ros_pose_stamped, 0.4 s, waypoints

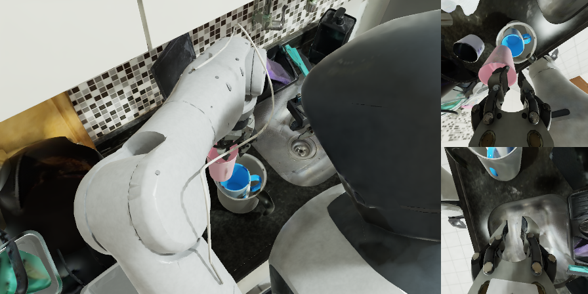R 338 -208 283, 10 56 -82, 99 -17 0, 27. L 338 6 403, -5 0 -100, -68 -73 4, 16. Camera 22 272 1107, 42 -30 -86, -58 -81 0
right_pose: {position: {x: 0.3378, y: -0.2079, z: 0.2829}, orientation: {x: -0.730, y: -0.614, z: -0.230, w: 0.193}}
right_gripper: {position: 0.0267}
left_pose: {position: {x: 0.3382, y: 0.0065, z: 0.4027}, orientation: {x: 0.930, y: -0.367, z: -0.025, w: 0.010}}
left_gripper: {position: 0.0161}

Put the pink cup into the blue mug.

right_pose: {position: {x: 0.3381, y: -0.2079, z: 0.2829}, orientation: {x: -0.730, y: -0.614, z: -0.230, w: 0.193}}
right_gripper: {position: 0.0269}
left_pose: {position: {x: 0.3167, y: -0.0150, z: 0.3977}, orientation: {x: 0.927, y: -0.373, z: -0.023, w: 0.016}}
left_gripper: {position: 0.0000}
